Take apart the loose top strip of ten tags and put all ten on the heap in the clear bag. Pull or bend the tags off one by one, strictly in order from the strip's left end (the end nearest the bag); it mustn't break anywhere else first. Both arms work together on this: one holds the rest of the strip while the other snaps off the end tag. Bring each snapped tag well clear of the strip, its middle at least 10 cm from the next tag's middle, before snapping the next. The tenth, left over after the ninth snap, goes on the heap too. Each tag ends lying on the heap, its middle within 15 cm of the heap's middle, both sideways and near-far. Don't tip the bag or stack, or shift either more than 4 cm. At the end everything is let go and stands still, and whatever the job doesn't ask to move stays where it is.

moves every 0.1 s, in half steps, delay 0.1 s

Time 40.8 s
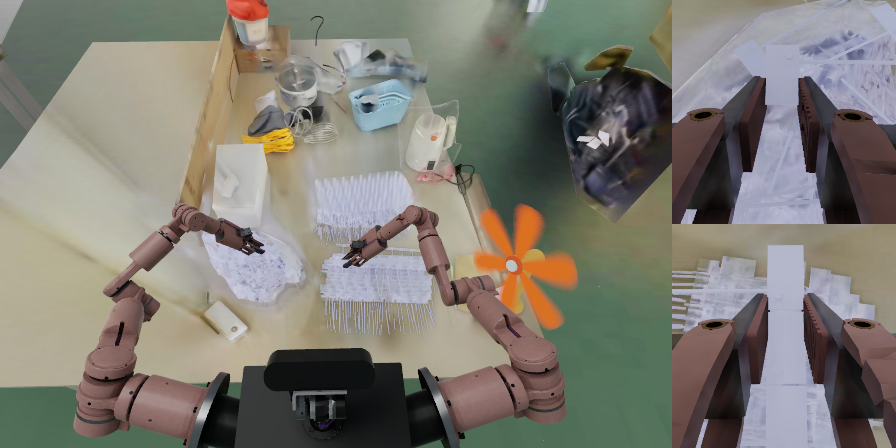C555 R509793411441581495493501600019e580732355 L427786423551585514527500404018e358719353

L399480492496490508490e437454478
L442488492498494505490e463472486
L478496497e485490495
L496500499
hold
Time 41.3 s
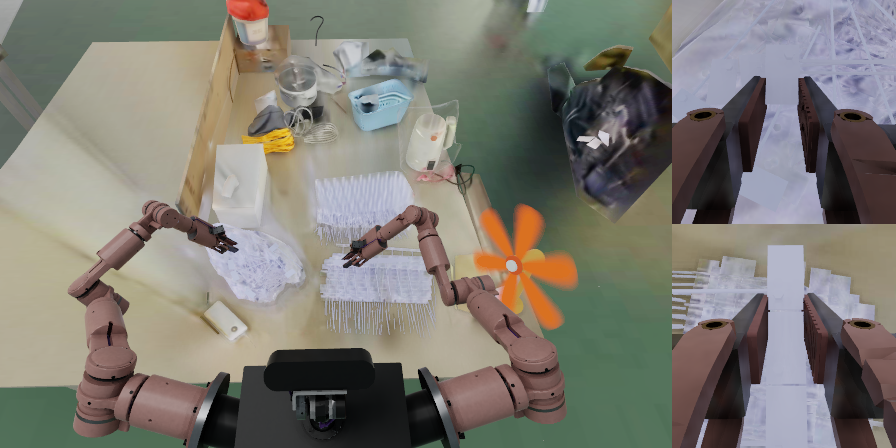C555 R509793411441581495493501600019e580732355 L412783422546587516532500405018e346712350

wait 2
L500506500
L500514500
L500516500
L499510498
L499504498500500500514
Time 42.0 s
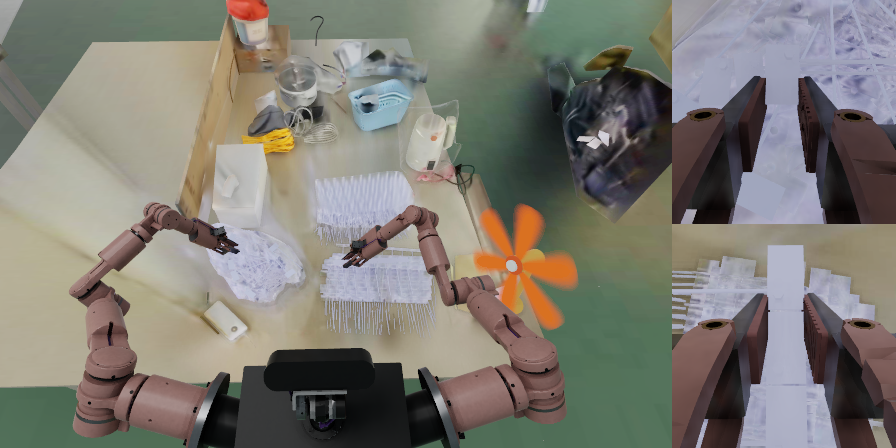C555 R509793411441581495493501600019e580732355 L412785421547587516532499405018e347713349

L500502500500500500514
L500500500500500500511
hold
hold
hold
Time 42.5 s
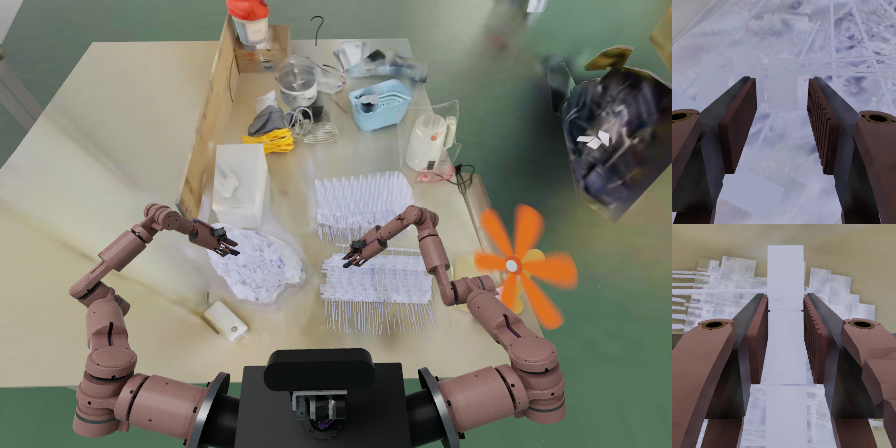C555 R509793411441581495493501600019e580732355 L412785421547587516532499405030e346712349

hold
L506476498
L511452496
L508466499
L503490501
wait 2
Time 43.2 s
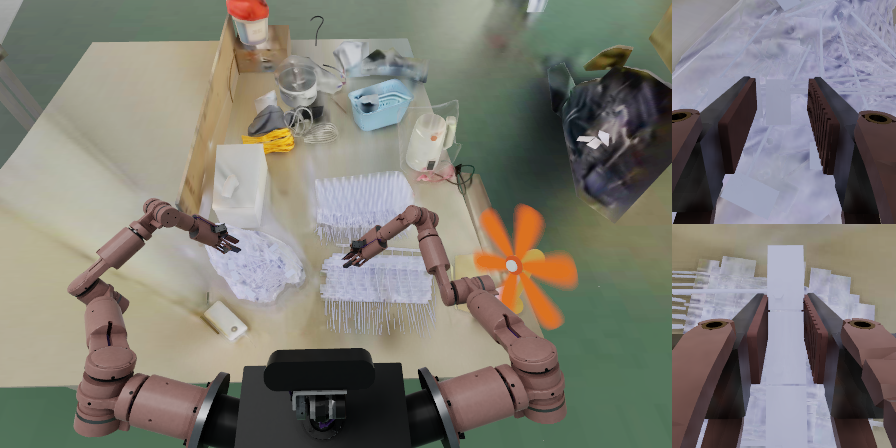C555 R509793411441581495493501600019e580732355 L415779421547587516532500405030e348711351

L508502504e505504502
L528504511501502497500e521514510
L557508522502504495500e541524519
L588512525504504492500e562532524
L615514524503506490500e580538526
L635516519503508490500e600538527
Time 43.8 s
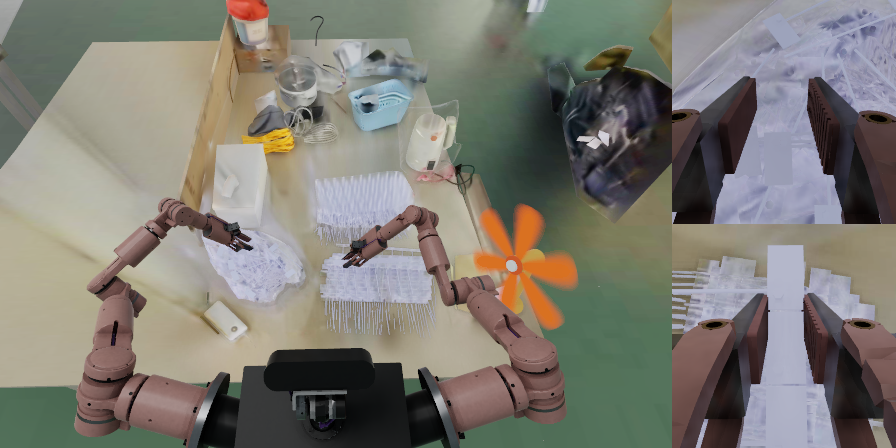C555 R509793411441581495493501600019e580732355 L431783426551585515529500404030e360717355

L654514507503510490500e613534523
L665512491502512493500e623528517
L670510476500514494500e629520510
L669508461500516494500e628510500
L660504450499516496500e619504493
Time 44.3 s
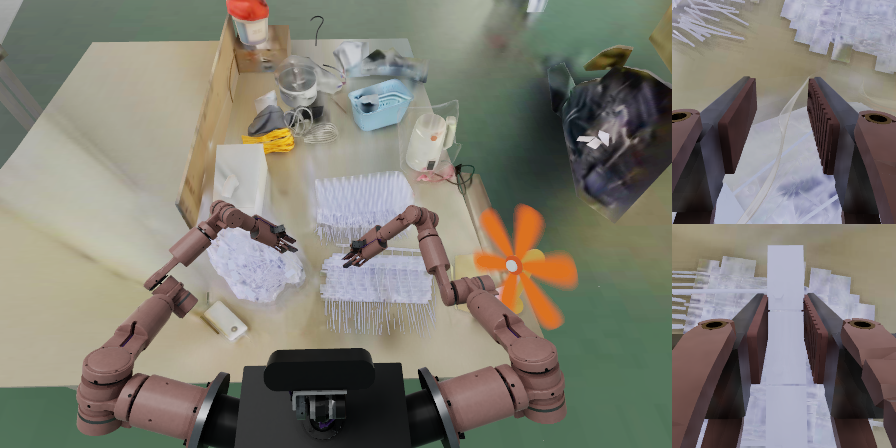C555 R509793411441581495493501600019e580732355 L473787423558581511518500402030e390723358

L643500441499514498500e608498488
L618498444500514500500e588496485
L585500454500512500500e565492487
L551496471500506500500e537494491
L519498489e514498497
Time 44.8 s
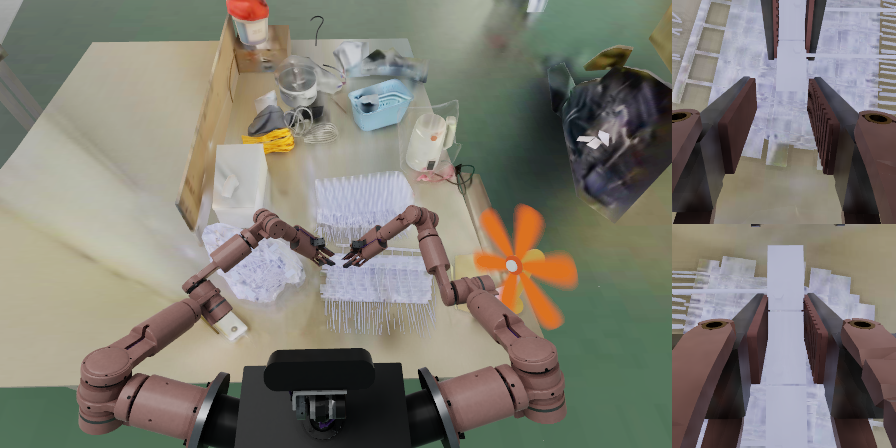C555 R509793411441581495493501600019e580732355 L501787410559581504507499400030e411723356

hold
hold
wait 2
L507510502
L516518503
L511512500
